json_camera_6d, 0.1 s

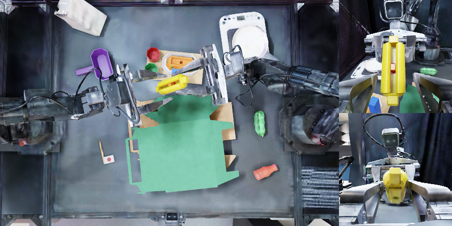R 23 -75 597, -95 20 -22, -22 -98 5, 35. L -10 -63 615, 95 -23 21, 24 97 -2, 51. Camera 852, -1 -4 -100
{"right": {"position": [0.023, -0.075, 0.597], "rotation": [0.205, -0.100, -0.974, -0.215, -0.975, 0.055], "gripper": 0.035}, "left": {"position": [-0.010, -0.063, 0.615], "rotation": [0.197, -0.064, -0.978, 0.238, 0.971, -0.016], "gripper": 0.051}}

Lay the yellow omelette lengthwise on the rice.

{"right": {"position": [0.023, -0.075, 0.597], "rotation": [0.206, -0.102, -0.973, -0.217, -0.975, 0.056], "gripper": 0.024}, "left": {"position": [-0.009, -0.065, 0.617], "rotation": [0.203, -0.065, -0.977, 0.240, 0.971, -0.014], "gripper": 0.026}}
